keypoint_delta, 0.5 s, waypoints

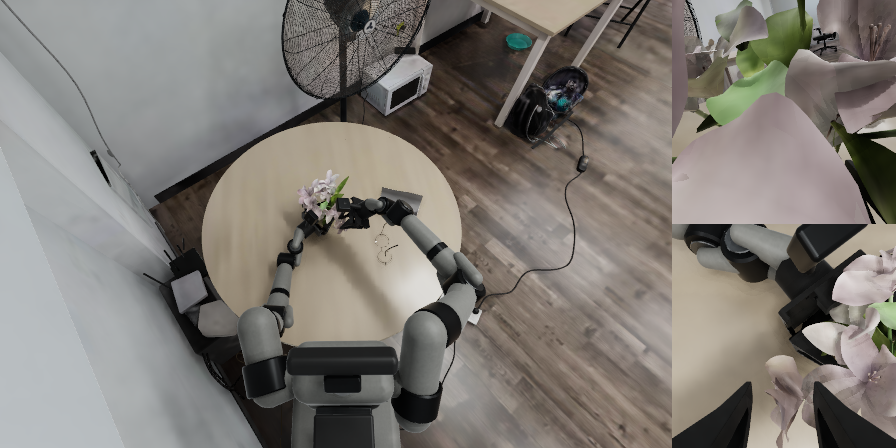R -3 1058 597, -71 71 -4, -11 -6 99, 36. L -55 1127 689, 74 -5 67, 66 23 -71, 69. Camera 1201, -2 87 49, 100 2 0

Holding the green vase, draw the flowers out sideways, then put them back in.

R499503500499498504500498494 L499505498498502502504505497
